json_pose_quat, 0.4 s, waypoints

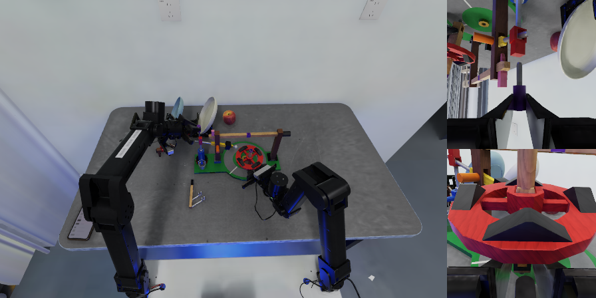R 431 -84 65, 86 50 -11, 51 -85 8, 20. L 492 122 229, 46 -74 -49, 85 53 0, 14. Camera -106 49 832, 63 -3 -78, -4 -100 1
{"right": {"position": [0.431, -0.084, 0.065], "rotation": [0.150, -0.712, -0.225, -0.648], "gripper": 0.020}, "left": {"position": [0.492, 0.122, 0.229], "rotation": [0.442, 0.418, 0.756, -0.243], "gripper": 0.014}}

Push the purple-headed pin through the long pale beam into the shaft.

{"right": {"gripper": 0.000}, "left": {"position": [0.491, 0.119, 0.213], "rotation": [0.449, 0.421, 0.747, -0.251], "gripper": 0.000}}
